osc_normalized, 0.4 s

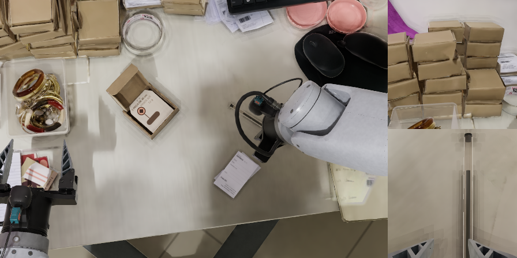R 367 -189 45, 17 18 -97, 75 -67 1, 21. L 359 200 194, 95 -14 -27, -15 -99 0, 83. Camera 150 -25 1202, 20 -3 -98, -13 -99 0

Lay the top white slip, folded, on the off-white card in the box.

[-0.492, 0.189, 0.134, -0.002, -0.003, -0.095, -1.00, 0.000, 0.000, 0.000, 0.000, 0.000, 0.000, -1.00]
